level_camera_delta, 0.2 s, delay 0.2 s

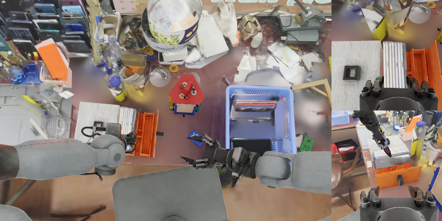R 69 1086 144, -77 58 27, 33 1 94, 69. L -145 1130 207, 4 92 40, 100 0 -10, 51. Camera 1228, 0 97 25, 100 0 0

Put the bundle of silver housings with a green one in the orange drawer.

R500500500500500500502 L500514499500500500458
